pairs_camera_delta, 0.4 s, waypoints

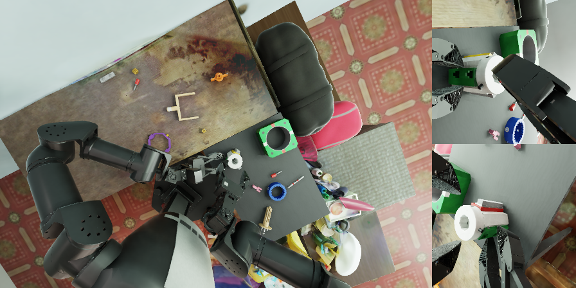R 80 89 720, 28 -51 81, -84 -54 -6, 72. L 41 75 792, 87 -15 48, 12 99 11, 28. Camera 819, 0 11 -99

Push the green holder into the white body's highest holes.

R: position x=+60 y=+42 z=-86 rotation rx=+0.4 ry=-0.5 rz=+0.2 grip=+1 | L: position x=+0 y=+0 z=+0 rotation rx=+0.0 ry=+0.1 rz=+0.0 grip=-28
